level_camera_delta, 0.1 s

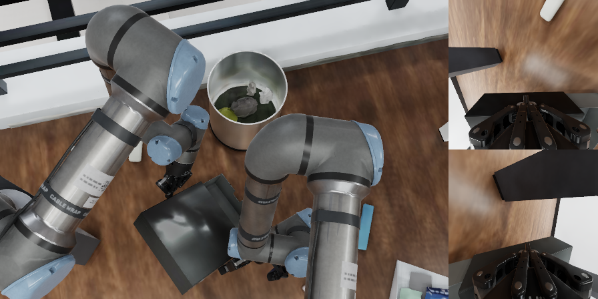R -3 1439 43, -77 51 -40, -41 -86 -30, 0. L -168 1435 263, -30 79 -53, 67 57 47, 1. Camera 1597, 0 96 27, 100 0 0

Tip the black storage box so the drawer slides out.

R506480502501497500499 L503480485499496500499
